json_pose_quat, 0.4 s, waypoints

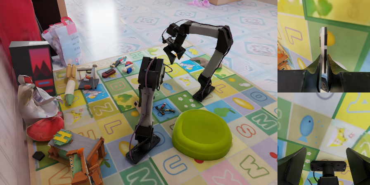R 248 -290 177, 33 0 -94, 1 -100 0, 85. L 194 122 63, 44 40 -81, -30 -78 -55, 9. Camera -418 802 873, 53 -58 -62, -73 -68 0
{"right": {"position": [0.248, -0.290, 0.177], "rotation": [0.002, -0.986, -0.003, -0.168], "gripper": 0.085}, "left": {"position": [0.194, 0.122, 0.063], "rotation": [0.257, -0.927, 0.210, -0.177], "gripper": 0.009}}

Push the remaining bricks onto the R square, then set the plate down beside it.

{"right": {"position": [0.248, -0.291, 0.177], "rotation": [0.001, -0.985, -0.001, -0.170]}, "left": {"position": [0.199, 0.145, 0.054], "rotation": [0.301, -0.911, 0.224, -0.173], "gripper": 0.000}}
